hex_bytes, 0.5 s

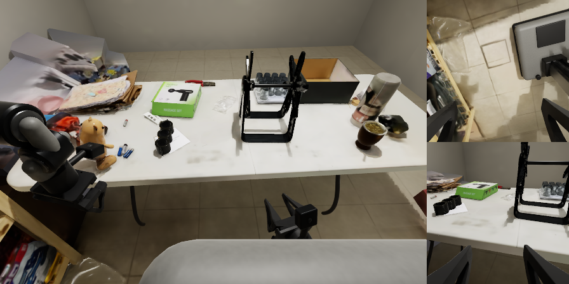R 167 520 282, -31 0 95, 95 0 31, 51. L -300 444 233, 0 100 -1, 97 0 -23, 82. Base. Camera 679, 0 72 70, 100 0 0

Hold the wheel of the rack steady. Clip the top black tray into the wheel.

8008008008008008006DD8008008008008008001719367F77B9
